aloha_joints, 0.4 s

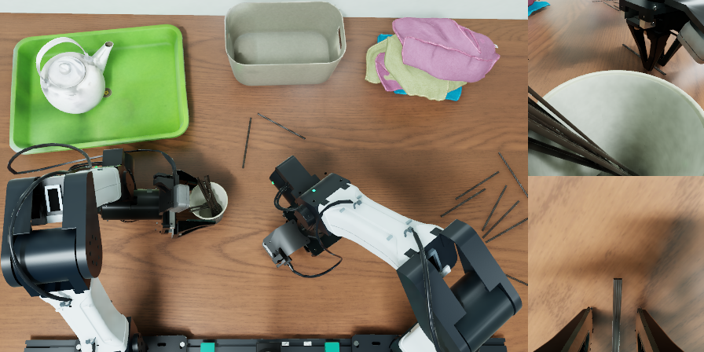R joints 38 102 55 -43 0 -87, 228 -78 13, 0 -1 -100, 82 57 0, 24. L joints 6 114 48 -37 76 103, 274 118 63, 6 -97 -23, -100 -6 0, 66. Camera 44 39 904, 33 -3 -94, -1 -100 3
[0.098, 1.998, 0.839, -0.640, 1.335, 1.800, 0.73, 0.663, 1.788, 0.964, -0.751, 0.004, -1.524, 0.26]

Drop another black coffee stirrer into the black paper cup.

[0.098, 1.998, 0.839, -0.640, 1.335, 1.800, 0.72, 0.679, 1.811, 0.961, -0.745, 0.001, -1.505, 0.00]
